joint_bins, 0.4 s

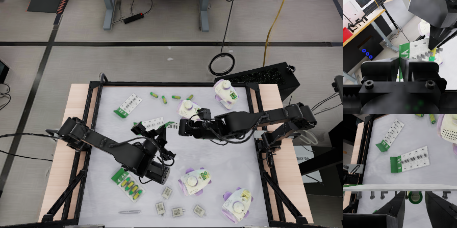R joints 10 91 84 -48 29 90, 15 -51 252, 38 57 -72, 14 -81 -57, 20. L joints -24 111 106 -75 -74 132, -7 42 309, 86 -44 -27, -52 -69 -50, 1. Camera -287 16 1031, 42 0 -91, 1 -100 1

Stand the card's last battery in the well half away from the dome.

132 129 130 126 129 131 0 128 128 128 128 128 128 0
